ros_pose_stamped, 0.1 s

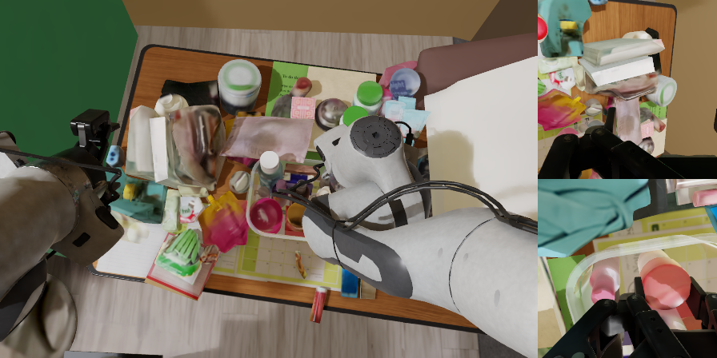R 390 -148 93, -2 -1 -100, -97 23 2, 41. L 380 231 371, 57 -5 -82, 82 -6 57, 87. Camera 148 -10 1034, 29 1 -96, 4 -100 0
right_pose: {position: {x: 0.3902, y: -0.1479, z: 0.0927}, orientation: {x: 0.619, y: -0.785, z: -0.004, w: 0.012}}
right_gripper: {position: 0.0414}
left_pose: {position: {x: 0.3795, y: 0.2309, z: 0.3714}, orientation: {x: 0.700, y: 0.649, z: 0.200, w: 0.221}}
left_gripper: {position: 0.0872}

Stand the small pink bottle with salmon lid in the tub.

right_pose: {position: {x: 0.3870, y: -0.1506, z: 0.0786}, orientation: {x: 0.616, y: -0.788, z: 0.004, w: 0.016}}
right_gripper: {position: 0.0005}
left_gripper: {position: 0.0876}
